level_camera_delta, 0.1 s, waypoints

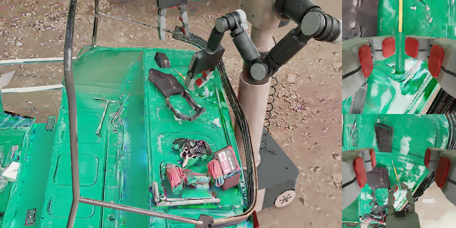R 14 1206 1968, 7 98 -20, 93 1 38, 106. L 108 1344 1746, -22 94 26, 83 4 56, 12. Camera 1344, 0 65 76, 100 0 0

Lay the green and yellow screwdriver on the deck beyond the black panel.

R500499499500500500500 L500470500500500501499
